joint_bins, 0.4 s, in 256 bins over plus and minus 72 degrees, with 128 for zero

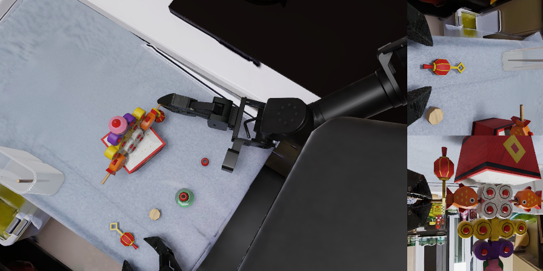R joints 4 -39 55 -94 53 28 -38, 406 -145 123, 95 33 -3, 3 1 100, 3. L joints 37 36 -25 -118 27 10 30, 269 179 40, 76 -10 -64, -13 -99 0, 63. Camera 176 27 926, 12 -19 -97, -84 -55 0

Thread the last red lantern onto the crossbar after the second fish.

128 128 128 128 128 128 128 0 125 126 127 131 128 129 127 139
